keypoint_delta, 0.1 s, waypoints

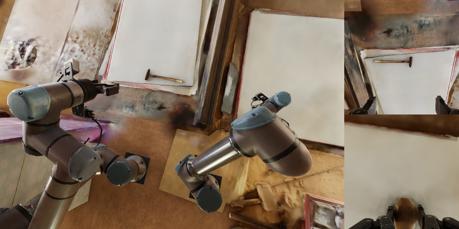R 462 1123 225, 1 100 0, -100 1 6, 38. L -323 571 242, 13 86 50, -97 1 23, 88. Camera 1136, -11 98 19, 99 11 0

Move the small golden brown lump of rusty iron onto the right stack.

R501501502462500500538500495
